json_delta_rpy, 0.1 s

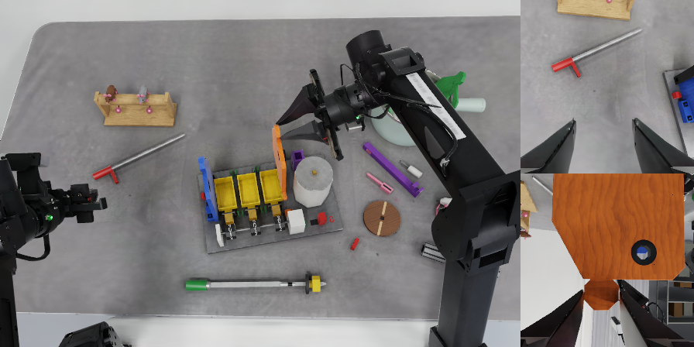R 381 -14 218, -16 88 -45, -98 -20 -4, 26. L 251 332 214, 59 -10 -80, 1 -99 13, 40. Camera -1 2 866, 41 4 -91, 2 -100 -3

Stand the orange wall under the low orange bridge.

{"right": {"position": {"x": 0.4, "y": -0.9, "z": -1.8}, "rotation": {"roll": -0.2, "pitch": -0.1, "yaw": 0.1}, "grip": 0.00}}
